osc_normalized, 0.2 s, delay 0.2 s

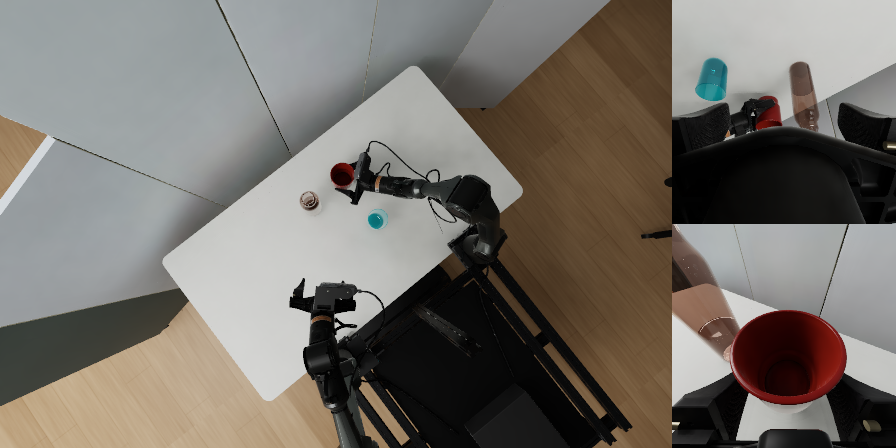R 469 -103 77, 74 49 -45, 55 -84 -2, 78. L 246 161 303, 45 -35 -82, 70 71 8, 99. Camera 294 74 1164, 6 -5 -100, -65 -76 0

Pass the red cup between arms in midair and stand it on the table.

[0.002, -0.003, -0.026, 0.000, 0.000, 0.000, 0.27, 0.001, 0.000, -0.002, 0.000, 0.000, 0.000, -1.00]
